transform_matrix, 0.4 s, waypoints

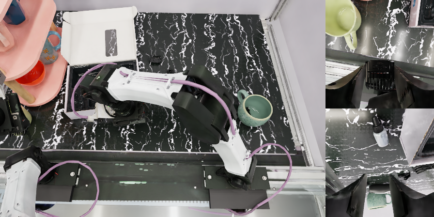R 193 -3 78, 14 -16 -98, 99 12 12, 36. L 117 352 167, 56 11 -82, 19 -98 0, 46. Camera -103 -67 724, 45 0 -90, 2 -100 1
right matrix: -0.102 0.985 0.139 0.193 0.978 0.125 -0.165 -0.003 -0.180 0.119 -0.977 0.078; gripper: 0.036
left matrix: 0.808 0.186 0.559 0.117 0.152 -0.983 0.106 0.352 0.569 -0.001 -0.822 0.167; gripper: 0.046

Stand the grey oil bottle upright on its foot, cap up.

right matrix: -0.278 0.938 0.208 0.193 0.933 0.315 -0.174 0.022 -0.228 0.146 -0.963 0.064
left gripper: 0.000
